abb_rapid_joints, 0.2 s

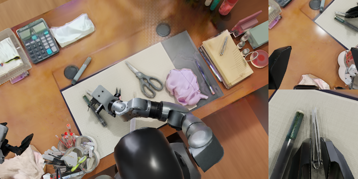R joints -49 -5 45 8 58 41 -35, 301 82 12, 60 43 -67, 47 -87 -14, 11. L joints -124 110 -99 17 -50 30 -80, 264 315 231, 45 -48 -75, -73 -68 0, 81. Camera 107 15 944, 18 -8 -98, -42 -91 0
T_ROB_R: MoveAbsJ [-49.1,-5.4,44.6,7.7,57.6,40.7,-35.2], vmax, fine, tool0;
T_ROB_R: g_MoveTo 11.5;
T_ROB_L: MoveAbsJ [-123.7,110.2,-99.3,17.4,-49.8,29.8,-80.3], vmax, fine, tool0;
T_ROB_L: g_MoveTo 80.7;

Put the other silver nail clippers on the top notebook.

T_ROB_R: MoveAbsJ [-49.0,-5.9,43.8,6.0,58.8,42.7,-36.5], vmax, fine, tool0;
T_ROB_R: g_MoveTo 0.0;
T_ROB_L: g_MoveTo 81.8;
